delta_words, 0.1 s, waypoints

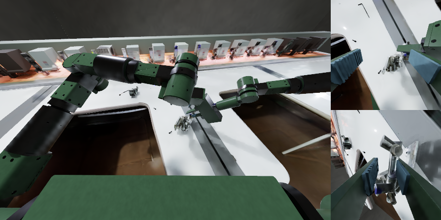R 153 425 375, -58 74 36, 63 68 -38, 29. L 79 318 352, 11 85 51, 98 0 -21, 86. Base. Head 0 46. Camera 1283, 0 72 69, 100 0 0

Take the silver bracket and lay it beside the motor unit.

R left 4 up 4 away 6 ccw 2 close 29 L left 1 away 1 tipaway 0 close 1 B500500500 E500499
